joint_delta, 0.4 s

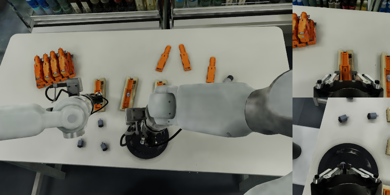R joints 44 56 -110 103 57 -18 -28, 389 -63 21, -6 34 -94, 99 17 0, 5. L joints -19 -56 81 -101 -128 -7 -64, 564 123 30, 60 8 -80, 13 -99 0, 26. Camera 154 -205 872, 42 15 -90, 6 -99 -13

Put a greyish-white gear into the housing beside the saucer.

R500500500500500500500495 L502501500499501499500512
